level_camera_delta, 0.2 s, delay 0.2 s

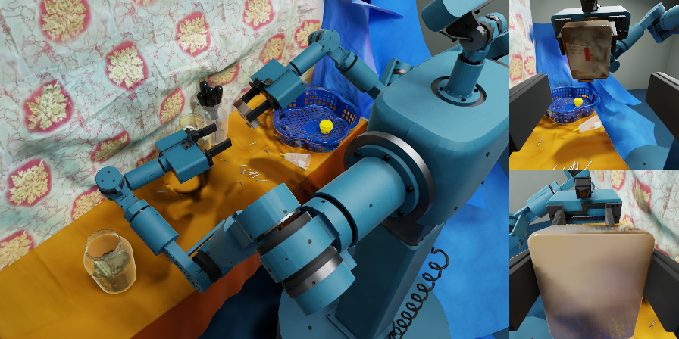R -25 712 903, -77 42 -49, -50 7 86, 59. L -95 750 841, 84 -11 54, 53 -5 -84, 72. Camera 1022, 0 72 69, 100 0 0

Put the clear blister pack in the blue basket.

R550565581520497472488 L465545472471490557501
